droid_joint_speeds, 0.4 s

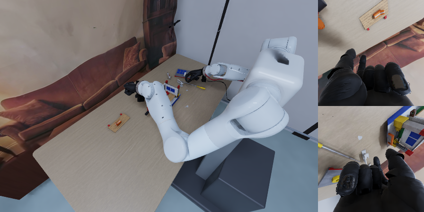R joints -110 -53 90 -109 -19 26 11, 429 -284 99, 46 78 -43, -67 62 41, 32, tips 5 -129 190, 5 -169 193, -6 -136 119, 4 -135 105, 26 -135 103. L joints 56 -61 -52 -91 76 10 -41, 604 163 194, 17 -27 -95, 98 8 16, 29, tips 15 134 191, 18 173 189, -2 143 106, 14 142 90, 40 133 86. Camera 75 610 843, 39 -54 -75, -81 -59 0

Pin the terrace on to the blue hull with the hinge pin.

[-0.26, -0.20, 0.07, -0.13, -0.13, 0.14, -0.33, 0.66, 0.000, 0.000, 0.000, 0.000, 0.000, 0.000, 0.000, 0.000, 0.000, 0.000, 0.000, 0.000, 0.000, 0.000, 0.000, 0.04, 0.12, -0.06, 0.23, -0.09, -0.18, 0.32, 0.66, 0.000, 0.000, 0.000, 0.000, 0.000, 0.000, 0.000, 0.000, 0.000, 0.000, 0.000, 0.000, 0.000, 0.000, 0.000]
